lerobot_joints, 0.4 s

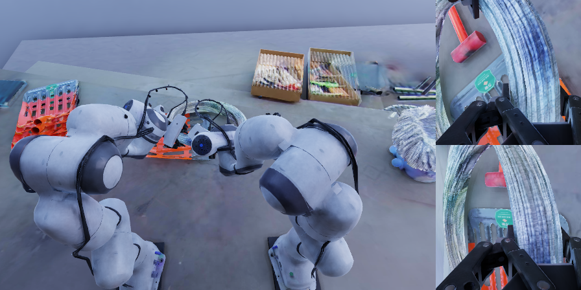R joints -72 -10 108 -141 -60 160 5, 463 -8 159, 59 -11 -80, -80 1 -60, 49. L joints -75 -1 61 -144 -56 148 -21, 482 123 163, 16 -51 -84, -76 48 -44, 53. Camera -188 -17 1093, 56 -1 -83, -4 -100 -2
{"right_j1.pos": -71.9, "right_j2.pos": -10.0, "right_j3.pos": 108.5, "right_j4.pos": -141.5, "right_j5.pos": -60.3, "right_j6.pos": 160.0, "right_j7.pos": 5.2, "right_grip.pos": 56, "left_j1.pos": -74.8, "left_j2.pos": -1.4, "left_j3.pos": 60.6, "left_j4.pos": -143.5, "left_j5.pos": -56.0, "left_j6.pos": 148.0, "left_j7.pos": -20.7, "left_grip.pos": 60}

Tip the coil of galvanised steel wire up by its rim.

{"right_j1.pos": -73.9, "right_j2.pos": -3.9, "right_j3.pos": 109.0, "right_j4.pos": -138.7, "right_j5.pos": -51.2, "right_j6.pos": 155.0, "right_j7.pos": -7.2, "right_grip.pos": 12, "left_j1.pos": -73.3, "left_j2.pos": -1.9, "left_j3.pos": 61.2, "left_j4.pos": -137.7, "left_j5.pos": -50.8, "left_j6.pos": 141.8, "left_j7.pos": -27.7, "left_grip.pos": 10}
